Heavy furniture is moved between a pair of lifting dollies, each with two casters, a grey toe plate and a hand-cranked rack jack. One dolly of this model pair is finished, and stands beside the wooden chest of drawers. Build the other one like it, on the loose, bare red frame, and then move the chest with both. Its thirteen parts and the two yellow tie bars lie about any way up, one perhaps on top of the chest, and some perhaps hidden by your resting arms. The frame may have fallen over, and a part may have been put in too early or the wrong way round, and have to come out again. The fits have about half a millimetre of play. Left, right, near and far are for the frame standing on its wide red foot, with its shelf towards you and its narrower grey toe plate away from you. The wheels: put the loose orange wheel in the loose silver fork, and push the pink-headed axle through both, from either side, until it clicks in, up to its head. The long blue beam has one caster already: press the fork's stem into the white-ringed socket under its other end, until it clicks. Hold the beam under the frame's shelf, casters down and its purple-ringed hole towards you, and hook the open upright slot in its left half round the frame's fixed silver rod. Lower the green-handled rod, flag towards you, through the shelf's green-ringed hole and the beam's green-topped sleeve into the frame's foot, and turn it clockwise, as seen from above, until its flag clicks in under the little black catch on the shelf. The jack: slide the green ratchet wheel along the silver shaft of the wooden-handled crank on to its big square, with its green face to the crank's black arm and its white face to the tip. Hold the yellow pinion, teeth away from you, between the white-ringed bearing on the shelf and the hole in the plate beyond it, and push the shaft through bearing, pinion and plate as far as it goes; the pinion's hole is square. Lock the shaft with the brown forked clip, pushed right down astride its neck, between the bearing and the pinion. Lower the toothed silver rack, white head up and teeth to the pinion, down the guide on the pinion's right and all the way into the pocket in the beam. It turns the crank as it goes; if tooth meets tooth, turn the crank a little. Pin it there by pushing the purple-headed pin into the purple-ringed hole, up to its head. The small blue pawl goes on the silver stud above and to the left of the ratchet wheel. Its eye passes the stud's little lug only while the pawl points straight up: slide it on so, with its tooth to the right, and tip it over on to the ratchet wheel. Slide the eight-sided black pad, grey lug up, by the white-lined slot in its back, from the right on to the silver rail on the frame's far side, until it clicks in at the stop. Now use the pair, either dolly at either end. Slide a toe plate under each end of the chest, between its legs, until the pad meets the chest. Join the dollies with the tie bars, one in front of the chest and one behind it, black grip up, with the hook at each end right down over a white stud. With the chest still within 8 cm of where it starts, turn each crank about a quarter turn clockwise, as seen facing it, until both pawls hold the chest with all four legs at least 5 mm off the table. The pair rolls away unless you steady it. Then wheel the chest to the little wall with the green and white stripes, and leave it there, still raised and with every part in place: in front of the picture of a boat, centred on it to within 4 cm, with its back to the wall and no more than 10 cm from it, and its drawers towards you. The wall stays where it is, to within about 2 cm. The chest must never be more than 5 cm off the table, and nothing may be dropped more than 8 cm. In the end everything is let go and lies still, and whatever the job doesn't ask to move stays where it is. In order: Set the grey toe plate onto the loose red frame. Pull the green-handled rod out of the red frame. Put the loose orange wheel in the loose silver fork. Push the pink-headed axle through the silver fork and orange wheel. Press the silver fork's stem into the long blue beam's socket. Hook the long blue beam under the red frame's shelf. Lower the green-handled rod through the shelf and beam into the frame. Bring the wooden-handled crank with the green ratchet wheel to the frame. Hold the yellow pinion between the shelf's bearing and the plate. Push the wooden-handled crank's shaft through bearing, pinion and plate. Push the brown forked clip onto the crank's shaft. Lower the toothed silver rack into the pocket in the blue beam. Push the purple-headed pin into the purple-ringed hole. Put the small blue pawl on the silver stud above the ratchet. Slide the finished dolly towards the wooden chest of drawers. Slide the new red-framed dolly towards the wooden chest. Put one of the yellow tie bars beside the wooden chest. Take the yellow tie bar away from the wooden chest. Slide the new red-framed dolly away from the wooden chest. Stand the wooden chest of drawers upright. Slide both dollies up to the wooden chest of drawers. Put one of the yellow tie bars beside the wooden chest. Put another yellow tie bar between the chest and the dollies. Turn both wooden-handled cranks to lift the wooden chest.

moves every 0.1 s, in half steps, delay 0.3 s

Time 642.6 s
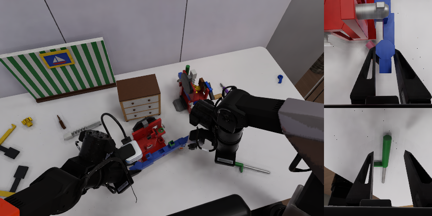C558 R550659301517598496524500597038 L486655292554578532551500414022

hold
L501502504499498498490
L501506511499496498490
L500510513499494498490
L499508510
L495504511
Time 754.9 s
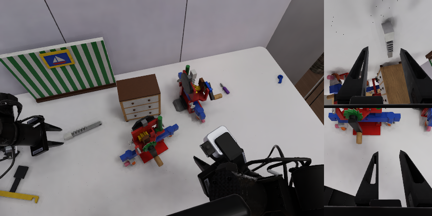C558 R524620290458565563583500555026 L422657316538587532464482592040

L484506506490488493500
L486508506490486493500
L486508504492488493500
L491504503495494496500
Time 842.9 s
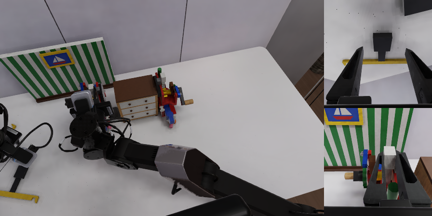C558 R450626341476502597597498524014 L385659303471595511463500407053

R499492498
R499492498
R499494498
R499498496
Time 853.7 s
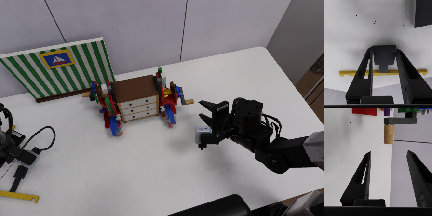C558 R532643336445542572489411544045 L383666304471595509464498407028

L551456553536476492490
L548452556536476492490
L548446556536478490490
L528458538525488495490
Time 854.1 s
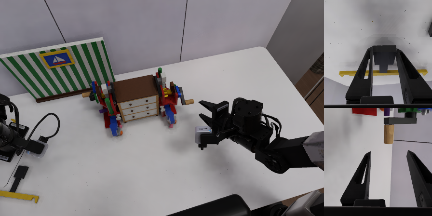C558 R532643336445542572489411544045 L392661312475595520482516403028

L528448540527488493490
L538440549533480489490
L547426560539480489490
L548418562541482489490
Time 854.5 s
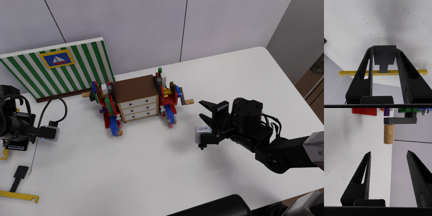C558 R532643336445542572489411544045 L399656319477592531496531405028

L545414559541482487490
L548408558540482485490
L547404553540484485490
L545400553540484485490
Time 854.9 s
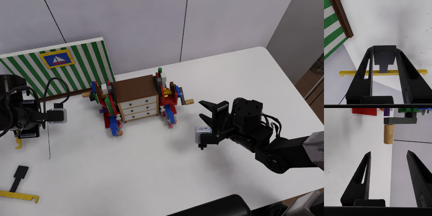C558 R532643336445542572489411544045 L407646330479585548514551415028

L544398548541484483490
L545394547541484481490
L544398542541484481490
L544398540539486480490
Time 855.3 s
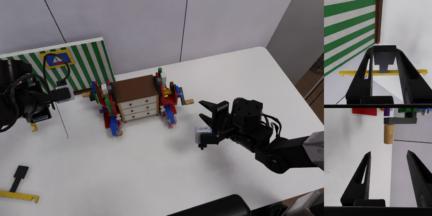C558 R532643336445542572489411544045 L416632340482575564531566431028

L546400535537486480490
L545400532538486478490
L548406529536486475490
L546410526535486475490
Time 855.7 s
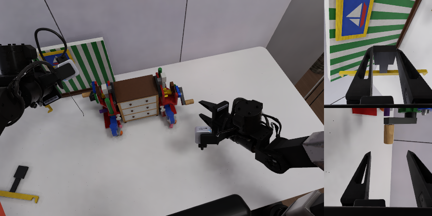C558 R532643336445542572489411544045 L424616348483561577548574452028

L550420523533486474490
L548426521531486472490
L551438519530488469490
L551444519528486469490
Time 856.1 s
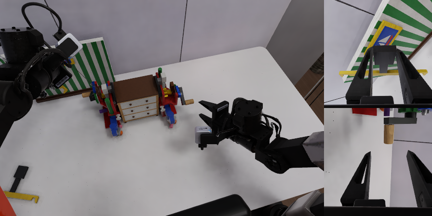C558 R532643336445542572489411544045 L433602354483547587565572473028

L553460518524486468490
L558470517523488465490
L560486516521486464490
L562496516519486464490
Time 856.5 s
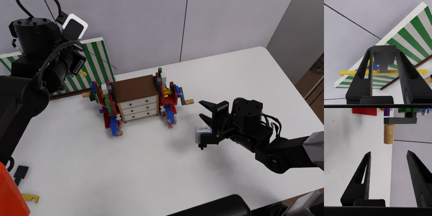C558 R532643336445542572489411544045 L443595358483537591581558492028

L564512515514488467490
L561526512510488467490
L546518507507490477490
L544522505506492481490
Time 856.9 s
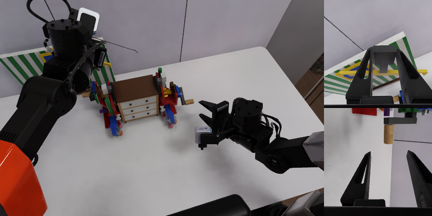C558 R532643336445542572489411544045 L454598362482532593593537506028

L547526503507490475490
L554532501508490473490
L553540497504490478490
L547542495504490480490
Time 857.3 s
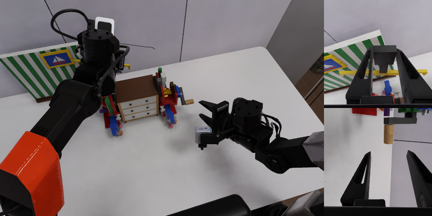C558 R532643336445542572489411544045 L463606364480532592597521514028

L541540495503492484490
L532528497502494486490
L518508497503496490490
L509504497504498493490
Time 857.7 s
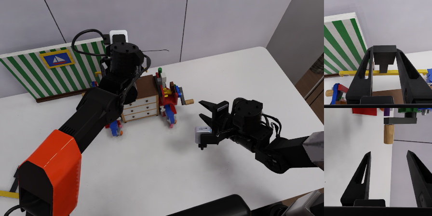C558 R532643336445542572489411544045 L473616364478534591597508521028

L506502495506498495490
L506502495504498495490
L506498495504498495490
L504494495506498495490
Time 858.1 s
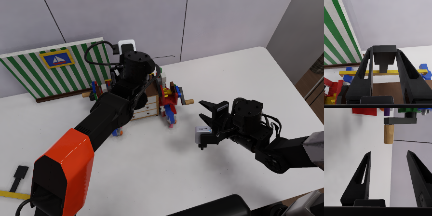C558 R532643336445542572489411544045 L476622364477536591597505523028

L504496495506498495490
L504496495504500495490
L506494495
L504492495
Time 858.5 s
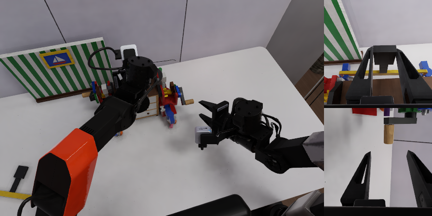C558 R532643336445542572489411544045 L476626364477536590597503524028

L504488495
L503484497
L503482497
L503480497
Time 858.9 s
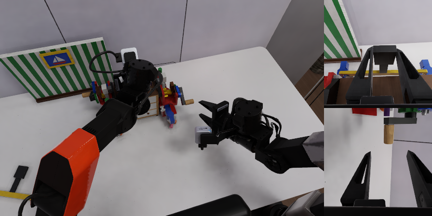C558 R532643336445542572489411544045 L476628364476536590597503524028

L503480497
L503480497
L503482497
L503484497
L503490497
hold
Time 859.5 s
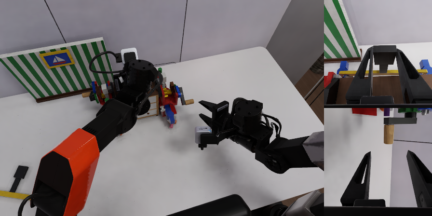C558 R532643336445542572489411544045 L476627364477536590597502524028

hold
L495502503
L498502501
hold
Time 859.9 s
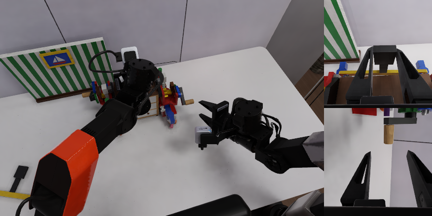C558 R532643336445542572489411544045 L477625363478535591597501523028

L501500496
L500494492
L500498492
L504502493502502499490
L503510497
L499514498
L498512499500498500490
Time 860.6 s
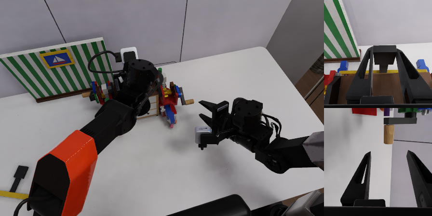C558 R532643336445542572489411544045 L477625362478535591597501523028

L498510501
L498512501
L498516501499500502490
L500514500
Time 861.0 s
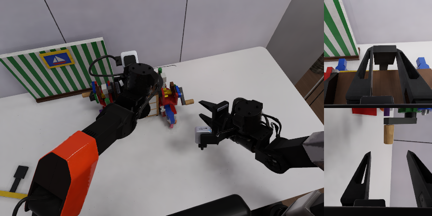C558 R532643336445542572489411544045 L477627362478535591597500523028

L500516500
L500522500
L500522500
L500520500
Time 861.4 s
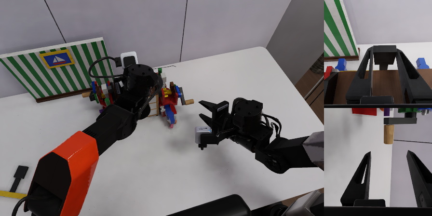C558 R532643336445542572489411544045 L477627362478533592597500524028

L500516500
L500516500
L500516500
L500516500
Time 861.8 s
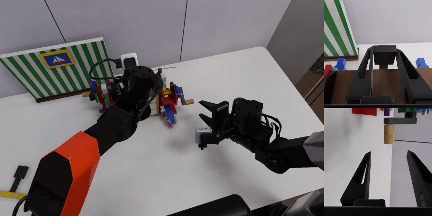C558 R532643336445542572489411544045 L478628362478533592597499524028

L500514500
L500514500
L500514500
L500500500500500500490
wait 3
L500496500
L500490500
L500488500
L499488498498502499490
L499488498498504501490
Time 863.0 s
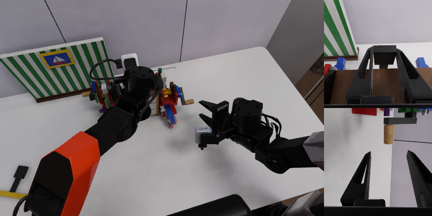C558 R532643336445542572489411544045 L478628362478533592597499523028

L499494498
L500490500
L498494499502500499490
L498492499
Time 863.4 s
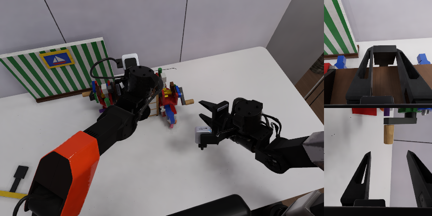C558 R532643336445542572489411544045 L478630362479536591598501522028

L498494499
L498500499
L498504499
L499508498
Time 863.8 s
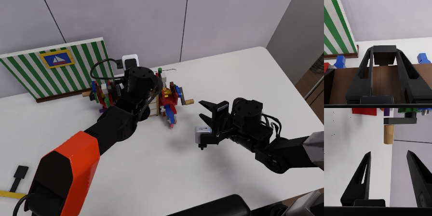C558 R532643336445542572489411544045 L478630362480535591598501521028

L498506499
L500506500
L498506499
L498506499
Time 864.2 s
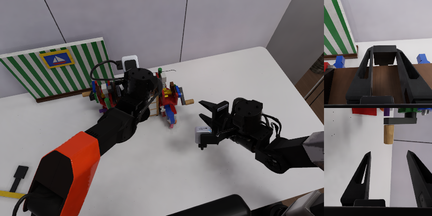C558 R532643336445542572489411544045 L478630362480534592598500521028

L498506499
L498506499
L498506499
L498506499
L498506499
L500506500
L500506500498500501514
L498504499498500501514
L500504500498500501512
L506494500
L506494500
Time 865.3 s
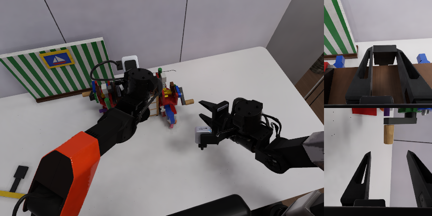C558 R532643336445542572489411544045 L477632362479535591598501522038

L504494499
L504494501
L509486484
L514476467503502497500
L515466442502502499500
L513460429500504500500
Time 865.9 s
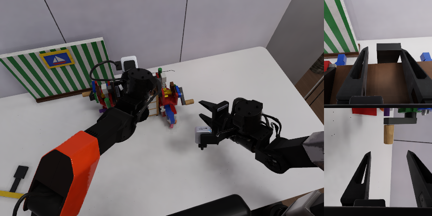C558 R532643336445542572489411544045 L477632361479536591597501522040

L499454425493510504514
L482454426486514506514
L477458445486512504508
L466464444488508505500
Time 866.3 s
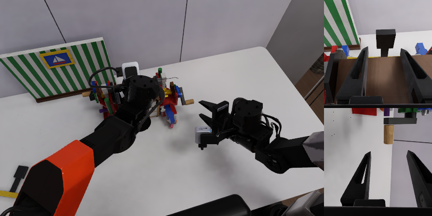C558 R532643336445542572489411544045 L479628350482538591598503519045

L461466441486510506500
L454466436485510508500
L447468440486506504500
L447472440487506502500
